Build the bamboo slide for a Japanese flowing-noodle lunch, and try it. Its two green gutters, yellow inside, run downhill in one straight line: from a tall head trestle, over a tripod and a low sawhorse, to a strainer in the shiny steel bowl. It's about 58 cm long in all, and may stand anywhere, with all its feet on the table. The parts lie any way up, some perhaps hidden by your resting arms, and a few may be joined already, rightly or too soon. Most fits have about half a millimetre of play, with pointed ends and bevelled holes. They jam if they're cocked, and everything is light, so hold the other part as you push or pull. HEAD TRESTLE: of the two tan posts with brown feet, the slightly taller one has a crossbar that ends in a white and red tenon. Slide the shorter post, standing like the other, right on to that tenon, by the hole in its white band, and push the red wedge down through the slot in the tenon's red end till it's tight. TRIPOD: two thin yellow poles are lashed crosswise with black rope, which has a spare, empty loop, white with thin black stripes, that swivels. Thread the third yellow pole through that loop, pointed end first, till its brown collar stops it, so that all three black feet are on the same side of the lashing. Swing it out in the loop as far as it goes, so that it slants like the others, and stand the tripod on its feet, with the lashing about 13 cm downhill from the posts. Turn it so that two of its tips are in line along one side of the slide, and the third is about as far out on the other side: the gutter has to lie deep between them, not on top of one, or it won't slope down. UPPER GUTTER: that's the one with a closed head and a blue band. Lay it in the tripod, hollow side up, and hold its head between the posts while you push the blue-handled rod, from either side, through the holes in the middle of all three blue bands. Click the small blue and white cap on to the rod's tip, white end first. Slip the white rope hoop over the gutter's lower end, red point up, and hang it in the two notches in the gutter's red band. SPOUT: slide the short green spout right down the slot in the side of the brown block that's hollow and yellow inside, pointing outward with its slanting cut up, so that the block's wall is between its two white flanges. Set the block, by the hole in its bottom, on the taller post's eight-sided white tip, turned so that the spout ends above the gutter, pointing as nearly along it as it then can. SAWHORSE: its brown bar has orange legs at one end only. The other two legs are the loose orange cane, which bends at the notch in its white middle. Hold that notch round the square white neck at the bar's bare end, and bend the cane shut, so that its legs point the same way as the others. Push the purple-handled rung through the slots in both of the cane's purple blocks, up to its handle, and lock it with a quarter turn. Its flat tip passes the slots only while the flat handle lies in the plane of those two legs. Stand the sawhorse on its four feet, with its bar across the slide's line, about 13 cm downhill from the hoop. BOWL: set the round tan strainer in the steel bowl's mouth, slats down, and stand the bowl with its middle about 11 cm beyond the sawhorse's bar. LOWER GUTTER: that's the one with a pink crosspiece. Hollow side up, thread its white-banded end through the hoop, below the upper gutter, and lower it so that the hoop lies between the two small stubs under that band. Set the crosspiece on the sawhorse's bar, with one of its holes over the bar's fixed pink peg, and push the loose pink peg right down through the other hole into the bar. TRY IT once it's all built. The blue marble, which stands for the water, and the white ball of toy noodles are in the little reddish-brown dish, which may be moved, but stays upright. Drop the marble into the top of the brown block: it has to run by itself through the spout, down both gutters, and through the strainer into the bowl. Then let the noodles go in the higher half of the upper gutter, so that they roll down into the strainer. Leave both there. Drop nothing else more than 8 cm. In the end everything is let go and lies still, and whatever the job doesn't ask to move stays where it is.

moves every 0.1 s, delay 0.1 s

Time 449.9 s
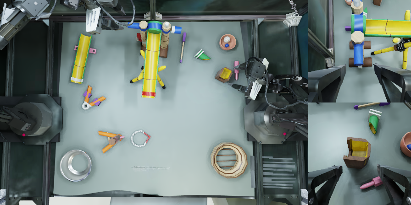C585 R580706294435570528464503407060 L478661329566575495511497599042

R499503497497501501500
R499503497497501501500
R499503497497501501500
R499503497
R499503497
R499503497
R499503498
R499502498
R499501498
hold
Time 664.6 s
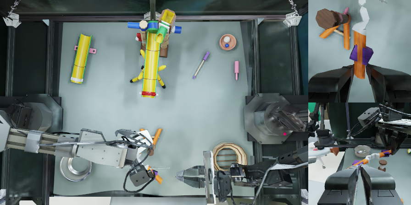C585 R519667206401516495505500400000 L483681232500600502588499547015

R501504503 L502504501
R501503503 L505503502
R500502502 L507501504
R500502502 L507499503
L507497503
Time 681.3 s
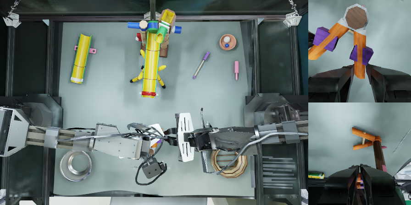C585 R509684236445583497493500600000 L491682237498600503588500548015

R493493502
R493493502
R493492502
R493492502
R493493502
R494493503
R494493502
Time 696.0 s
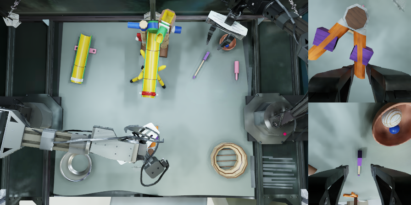C585 R560701322476587458412498547037 L488682235498600503576500565015

R500506496499501500500
R500507494498501499500
R500508491
R501508491498501499500
R501505492
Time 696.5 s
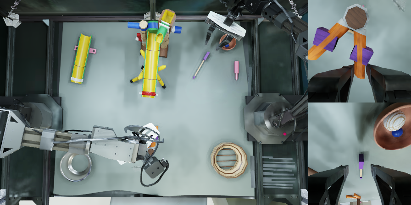C585 R560704322475587458413498549037 L488682235498600503576500565015

R501502492
R501501492
R501500493
R501500493
R501500493
R501500493
R501500493
R501500493
R501500493
R501500493
R501500493
R501500493
R502500491
R502500490
R502499490
R501498490499498499500
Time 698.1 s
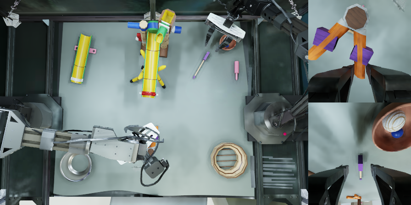C585 R560705321475587457414500550037 L488682235498600503576500565015

R501498490
R500497492
R501498494
R501497496
R500497497
R500497498500499500500
R500498498
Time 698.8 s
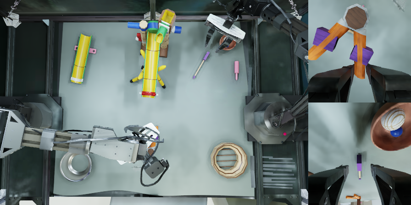C585 R560705321475587457413500550037 L488682235498600503576500565015

R500498497
R500498497
R500497498
R500497498
R500498498
R500498498
R500498498
R500498498
R500498497
R500497498
R500498498
R500498498
R500498497
R500497498
R498504495
R495510492
R496511490
R496512487
R497511487
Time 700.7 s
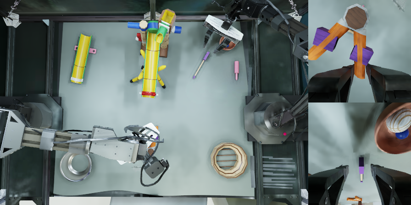C585 R558708320475587458414499551037 L488682235498600503576500565015

R498511488
R499507490
R499507490
R499507490
R499507490
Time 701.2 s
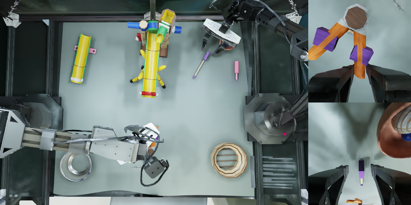C585 R557711318475587458414499551037 L488682235498600503576500565015

R500508490
R499508490
R500506491
R500503492
R501503492
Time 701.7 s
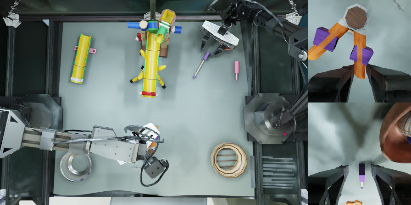C585 R557713318474587458414499551037 L488682235498600503576500565015

R501503491
R501503492
R501503491
R501503491
R501502491
R501502492
R501503492
R501503492
R501503492
R501503491
R501502491
R501503493
R501502493
R501502492
R501502493
R500502492
R500502492499498500462
R501502493499498500462
R502502494499498499476
R503502496500499499490
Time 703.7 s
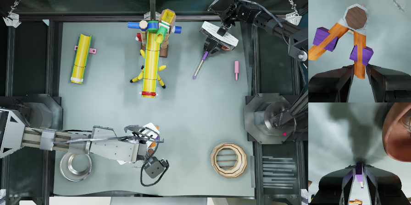C585 R556713317473587458414498551010 L488682235498600503576500565015

R503502496500499499491
R503502496499499498491
R504502496
R503502495
R503502496
R503502496
R503502496
R503502496
R503502496
R503502496
R503502496
R503502496
R504503495
R503502496
R503502496
R503492495
R503480494
R501475488496501496491
R498473484493503495491
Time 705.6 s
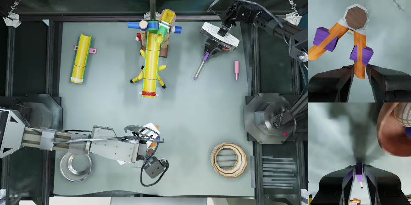C585 R557710315476586455414503551009 L488682235498600503576500565015

R495477476489505492491
R493480471487505490491
R491481470487506490491
R491481469486506490491
R492481469486507489491
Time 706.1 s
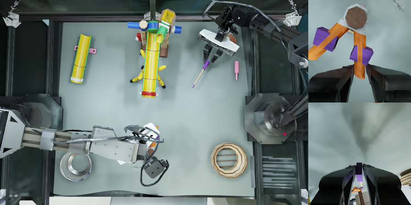C585 R555704302485578440421527556009 L488682235498600503576500565015

R493482469485507489491
R493483467485507489491
R493484466484507489491
R494484465484507488491
R494485465483507488491
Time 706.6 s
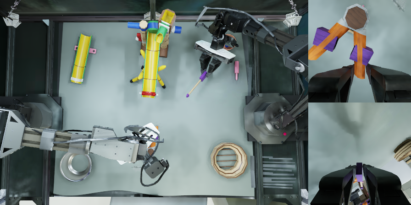C585 R551698289490566425435553555009 L488682235498600503576500565015

R494485464483507488491
R494486465483508488491
R494486464482508487491
R494486465482507487491
R494486465482507488491
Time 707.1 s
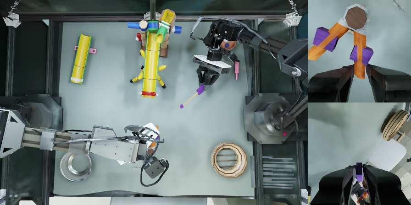C585 R548692274490548413453575546009 L488682235498600503576500565015

R494486465482507488491
R494486465482508487491
R495487464482508487491
R494486465482507487491
R494486465482507487491
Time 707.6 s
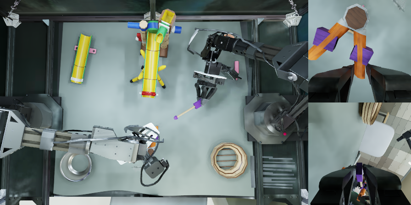C585 R544687260486528405473591530009 L488682235498600503576500565015

R494485465482507487491
R494486468483507488491
R496489477487505491491
R497491481489505493491
R498492483490504493491
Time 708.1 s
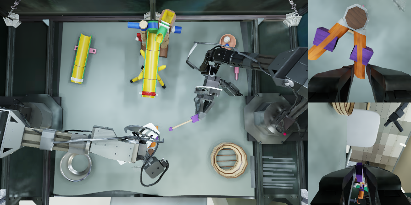C585 R541683248480511403489598513009 L488682235498600503576500565015

R498492483491504493491
R498493485492503494491
R499494490494502495491
R498495493495501496491
R497495494496501497491
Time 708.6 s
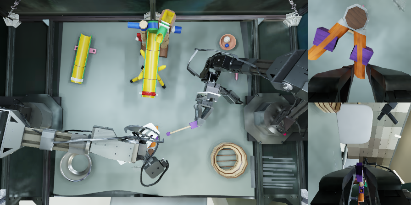C585 R540682244477504403496600505009 L488682235498600503576500565015

R497495493496501497491
R496496492496501497491
R497497493496501497491
R499497495496501497491
R500498497497500497491
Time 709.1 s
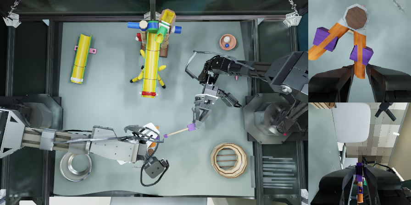C585 R538681241475502403497600503009 L488682235498600503576500565015

R502499498498500498491
R502499498
R502499498
R502498498
R502498498
R502499498
R502498498
R502498499
R502498498
R502498498
R502499498
R502499498
R502499498
R502498498
R502499498
R502499498
R501498499
R501498499
R502499499
R502499499
R499499498498501498491
R497499497
R495499497499502499491
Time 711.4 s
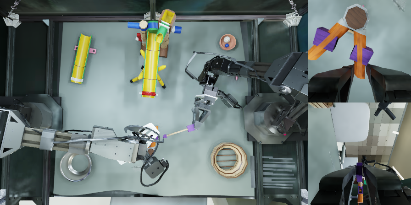C585 R537680241474501403498600502009 L488682235498600503576500565015

R495499496499503499491
R494499497499504499491
R495498497499503499491
R497498498
R499498499
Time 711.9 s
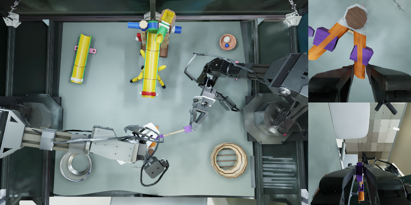C585 R534681240470501404498600502009 L488682235498600503576500565015

R501497499
R501497499
R501498499
R501498499
R501497499
R501498499
R501498499
R501498499
R502498499
R501498499
R501498499
R501498499
R501498499
R501498499
R501498499
R501498500
R500498500
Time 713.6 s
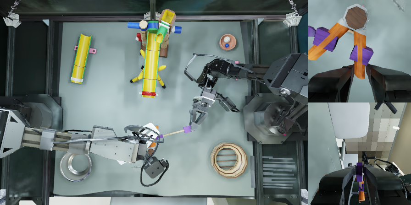C585 R534680240470500405499600501009 L488682235498600503576500565015

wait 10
R498499500
R496499499
R494500499
R492500499
R491500500
R490501501
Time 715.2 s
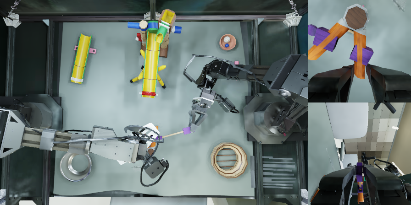C585 R533680239471500404500600500009 L488682235498600502576500565015

R490502501
R490503500
R490503500
R489502500
R492502500
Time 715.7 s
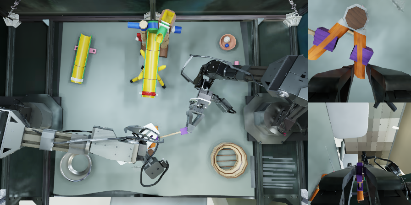C585 R530680238470500404500600500009 L488682234498600502576500565015

R494502500
R496502501
R496502501
R496502501
R496502501
R496502501
R496502501
R496502501
R498501501
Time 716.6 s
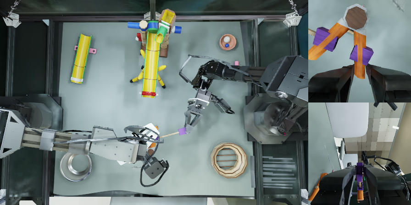C585 R529680238470500404500600500009 L488682235498600503576500565015

R499502501
R499501501
R499502501
R499501501
hold
R500501502
R500501502
R500502501
R500501502
R500501502
R496501500
R491501499
R489502498
R488501498
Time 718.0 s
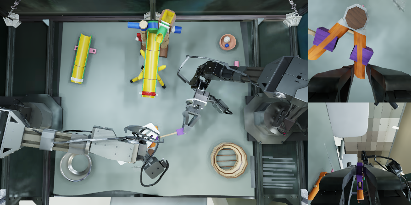C585 R527680237470500404499600500009 L488682235498600503576500565015

R488501498
R488501498
R492501499
R492501500
R492501500
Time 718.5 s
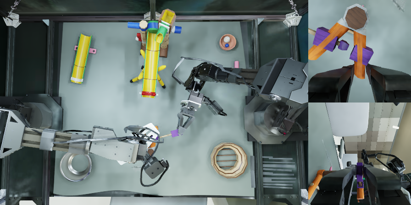C585 R523680236470500404499600500009 L488682235498600503576500565015

R492500500
R492501499
R492501499
R492501499
R494501500
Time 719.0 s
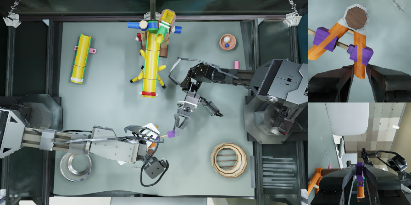C585 R519680236470500404499600500009 L488682235498600503576500565015

R497501501
R499501501
hold
hold
hold
hold
R499501501
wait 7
R496500500
R493500499
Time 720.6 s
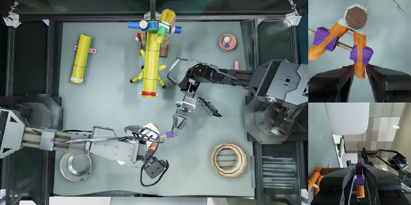C585 R518680235471500404499600501009 L488682235498600503576500565015

R490501498
R489501498
R492500498
R493500498
R492500498
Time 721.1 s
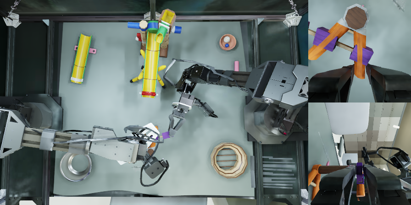C585 R515680235471500404499600501009 L488682235498600503576500565015

R493500498
R493500497
R492500498
R492500498
R495500499
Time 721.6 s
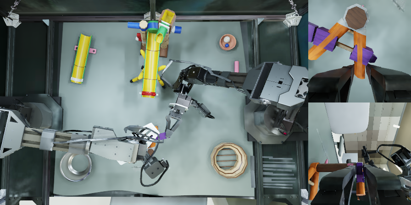C585 R512680234470500405500600501009 L488682235498600503576500565015

R498500499
hold
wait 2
R499501499508500502491
R498501498515500504491
R498502499520500506491
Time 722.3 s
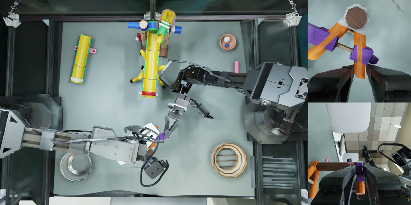C585 R511680234470506405498600507009 L488682234498600502576500565015

R499502499521500506491
R499502500521501506491
R499502500521501506491
R499503501522501506491
R499503501522501506491
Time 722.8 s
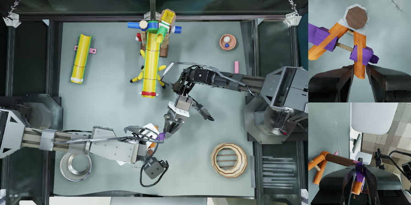C585 R511681234470533411490592537009 L488682234497600502576501565015

R499503501521501506491
R499503501521501506491
R499503501521501506491
R499503502521501506491
R500504502521501506491
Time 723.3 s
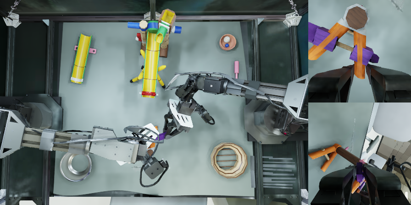C585 R511682234465556425482575564009 L487682234497600502576501565015

R499504503521501506491
R499504503522501506491
R499503503522501506491
R499504504522501506491
R499503504522501506491 L501501502
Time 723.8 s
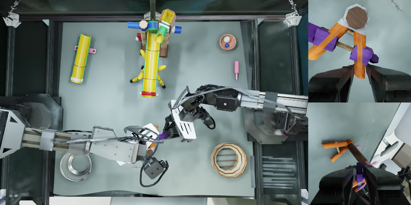C585 R511682234459573446477549584009 L487682234497600502576501565015

R500503504522500506491
R500504504522500506491 L502500501
R499504505522499506491
R499504505522499506491 L502500501
R499503505522499506491 L502501501
